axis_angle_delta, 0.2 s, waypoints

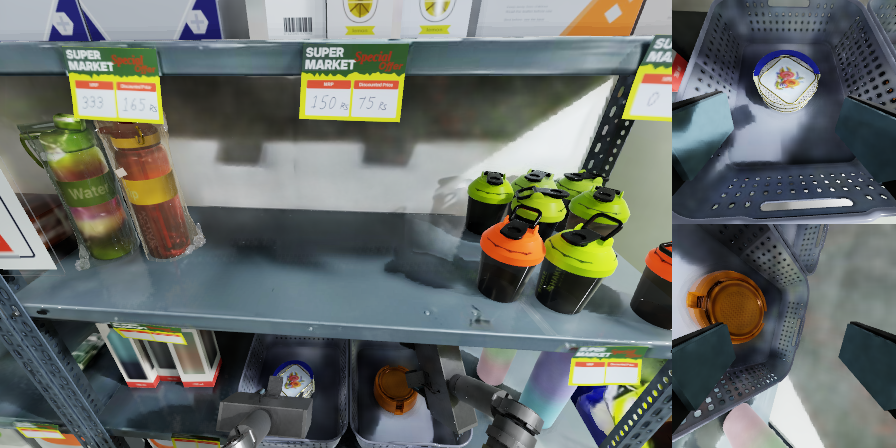R 512 -169 157, 73 29 -62, 58 21 79, 82. L 465 118 107, 69 -5 -73, -9 -100 -1, 79. Base. Camera 62 2 772, 87 0 -50, 0 -100 0

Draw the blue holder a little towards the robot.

right position: 0.1 0.0 0.1; rotation: 0.87 0.33 -0.36 0.1; gripper: 8.2
left position: -0.3 -0.2 0.4; rotation: -0.46 -0.88 0.10 0.7; gripper: 8.2
base: 0.0 0.0 0.0
